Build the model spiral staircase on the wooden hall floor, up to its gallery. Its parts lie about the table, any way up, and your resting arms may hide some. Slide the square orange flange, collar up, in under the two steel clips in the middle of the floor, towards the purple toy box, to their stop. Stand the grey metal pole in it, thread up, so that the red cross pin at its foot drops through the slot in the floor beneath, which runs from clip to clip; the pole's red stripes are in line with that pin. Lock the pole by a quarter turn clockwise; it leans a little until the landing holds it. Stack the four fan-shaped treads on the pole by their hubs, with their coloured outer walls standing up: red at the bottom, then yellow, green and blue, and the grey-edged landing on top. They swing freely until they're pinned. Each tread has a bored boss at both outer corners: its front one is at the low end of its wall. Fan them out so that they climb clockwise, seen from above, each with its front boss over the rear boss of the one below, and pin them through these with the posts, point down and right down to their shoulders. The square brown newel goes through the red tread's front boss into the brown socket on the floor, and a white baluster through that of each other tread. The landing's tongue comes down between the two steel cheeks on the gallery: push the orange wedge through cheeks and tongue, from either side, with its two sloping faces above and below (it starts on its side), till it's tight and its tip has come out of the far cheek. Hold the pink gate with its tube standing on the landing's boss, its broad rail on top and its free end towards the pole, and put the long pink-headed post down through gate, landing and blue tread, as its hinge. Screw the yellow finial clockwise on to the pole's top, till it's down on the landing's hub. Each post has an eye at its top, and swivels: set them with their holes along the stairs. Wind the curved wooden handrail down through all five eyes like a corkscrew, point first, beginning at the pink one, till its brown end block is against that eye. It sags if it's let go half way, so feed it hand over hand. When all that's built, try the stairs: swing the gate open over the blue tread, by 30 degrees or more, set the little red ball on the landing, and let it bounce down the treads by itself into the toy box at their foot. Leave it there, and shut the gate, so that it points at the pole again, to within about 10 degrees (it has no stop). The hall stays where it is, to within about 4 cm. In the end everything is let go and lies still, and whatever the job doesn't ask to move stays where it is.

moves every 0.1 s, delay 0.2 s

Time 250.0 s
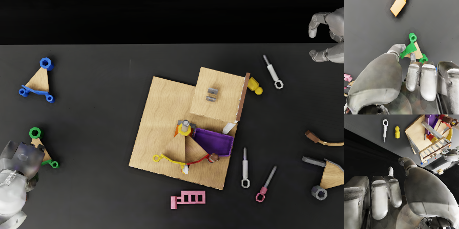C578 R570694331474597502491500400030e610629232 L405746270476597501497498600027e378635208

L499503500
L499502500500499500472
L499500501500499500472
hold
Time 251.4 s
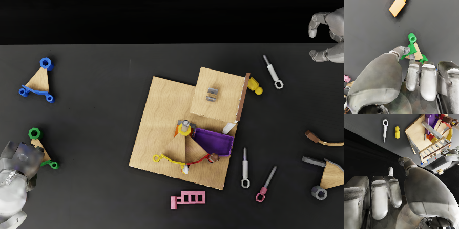C578 R570694331474597502491500400030e610629232 L405746270476597501496498600002e378636206

L500454500
L499460501
L499471501
L500485500
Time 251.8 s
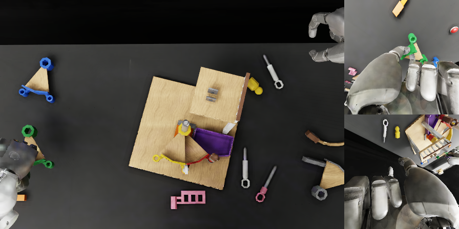C578 R570694331474597502491500400030e610629232 L405731270476597501496499600002e376637192

L500497500
hold
hold
hold
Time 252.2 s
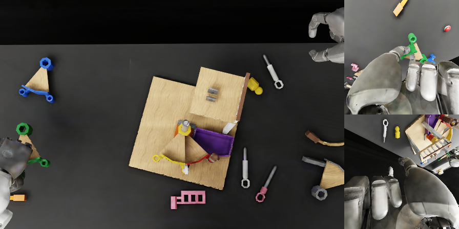C578 R570694331474597502491500400030e610629232 L405728270476597501496498600002e376638187

hold
L505497504501503499500e500499502
L518489516502510498500e499496513
L535480530503518496500e500491527
L552470538504526495500e502486538
L566465534504533496500e505482545
L574456533505538497500e510475550
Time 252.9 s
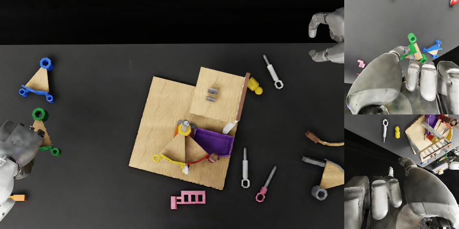C578 R570694331474597502491500400030e610629232 L424717283485598512528493596002e377632200

L578455522503541499500e516472552
L577458509502542502500e521471549
L570462498502540504500e524470544
L559468490501537505500e526472537
